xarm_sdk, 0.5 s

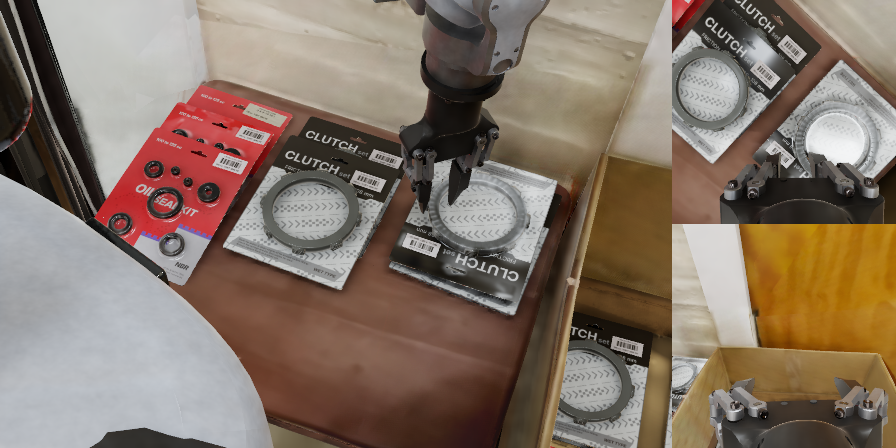R 417 -441 323, 76 32 -57, 39 -92 0, 90. L 462 -4 73, 0 1 -100, 86 -52 -1, 31. Camera -19 -247 731, 48 37 -80, 62 -79 0
right.set_servo_cartesian([416.5, -441.0, 322.9, -179.6, -55.3, 22.8])
right.set_gripper_position(850)
left.set_servo_cartesian([461.9, -4.1, 73.1, -179.6, -0.3, 59.0])
left.set_gripper_position(298)

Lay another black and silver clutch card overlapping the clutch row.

left.set_servo_cartesian([467.3, -15.7, 73.6, -179.6, 0.5, 59.7])
left.set_gripper_position(297)
